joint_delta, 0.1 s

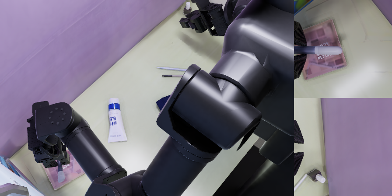R joints 22 -21 8 -120 -37 40 -43, 376 -295 130, 66 -27 -71, -25 -96 14, 16. L joints -11 33 -18 -87 -45 63 -76, 367 402 78, 0 0 -100, -64 -77 0, 16. Camera -71 500 1220, 29 -36 -89, -78 -62 0

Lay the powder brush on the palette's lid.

R500500500500500500500501 L500498500503501499502484
